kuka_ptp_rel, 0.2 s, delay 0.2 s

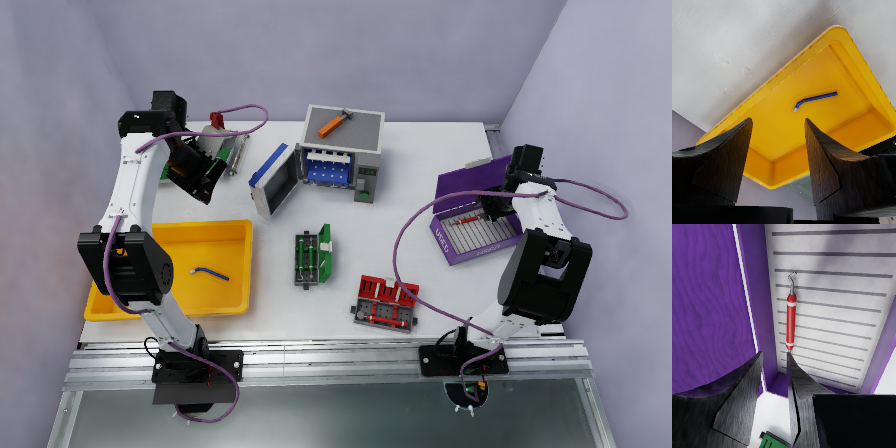R joints -19 92 66 -38 1 59, 356 -395 102, 41 -16 -90, -90 -24 -36, 21. L joints 1 101 104 -79 11 39, 349 297 206, 24 -19 -95, -64 -77 -1, 50. Camera -168 7 956, 49 -2 -87, -3 -100 1

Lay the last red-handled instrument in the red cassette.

R: PTP_REL {A1 -0.08, A2 -0.02, A3 -0.07, A4 0.07, A5 -0.01, A6 -0.05}
R: GRIP(21.6)
L: GRIP(50.5)
